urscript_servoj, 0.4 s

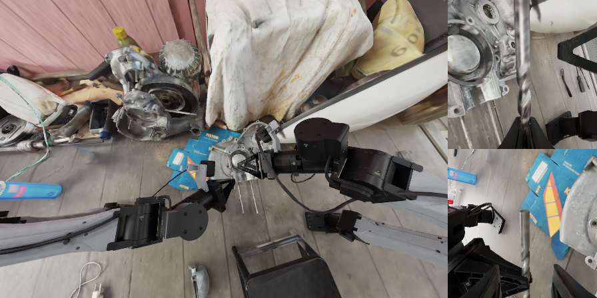R joints 55 83 69 -24 -25 48, 178 -51 249, 5 83 -55, 37 -53 -76, 40. L joints -83 90 62 -3 -26 -74, 129 -10 206, 52 -71 -48, -17 -63 76, 6. Camera 92 3 612, 34 3 -94, 3 -100 -2
servoj([0.9656, 1.4410, 1.2040, -0.4218, -0.4431, 0.8375]) # right
rq_move(152) # right
servoj([-1.4453, 1.5719, 1.0781, -0.0589, -0.4469, -1.2940]) # left
rq_move(238) # left

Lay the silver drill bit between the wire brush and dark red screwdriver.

servoj([0.9723, 1.4619, 1.2003, -0.3985, -0.4416, 0.8409]) # right
rq_move(153) # right
servoj([-1.4453, 1.5676, 1.0781, -0.0589, -0.4469, -1.2940]) # left
rq_move(255) # left
